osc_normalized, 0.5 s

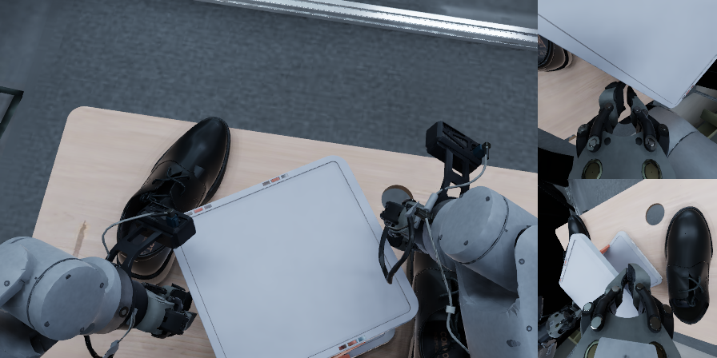R 494 -122 168, 33 33 -88, -19 -89 -40, 0. L 330 122 155, 11 -45 -88, -31 -86 40, 0. Camera 189 -7 1048, 36 6 -93, 16 -99 0

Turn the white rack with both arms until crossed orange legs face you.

[-0.092, -0.131, 0.000, 0.000, 0.025, -0.064, 1.00, 0.281, 0.016, -0.001, 0.020, 0.032, -0.174, 1.00]
